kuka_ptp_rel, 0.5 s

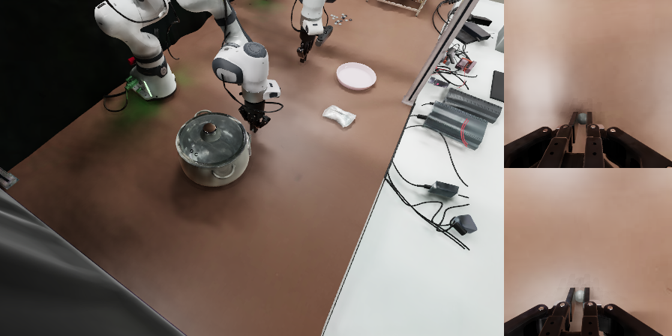R joints -18 20 16 -138 -14 158 -79, 489 -514 27, 0 0 -100, 100 -3 0, 15. L joints -38 48 -14 -87 14 132 -54, 467 -3 27, 0 1 -100, -6 -100 -1, 15. Camera 857 -1143 855, -28 47 -84, 85 52 0

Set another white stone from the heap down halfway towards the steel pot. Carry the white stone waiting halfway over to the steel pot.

R: PTP_REL {A1 0.57, A2 1.14, A3 -0.76, A4 -0.02, A5 -1.69, A6 1.33, A7 1.75}
R: GRIP(27.5)
L: PTP_REL {A1 -0.03, A2 0.95, A3 0.19, A4 0.10, A5 0.06, A6 0.95, A7 0.12}
L: GRIP(31.1)
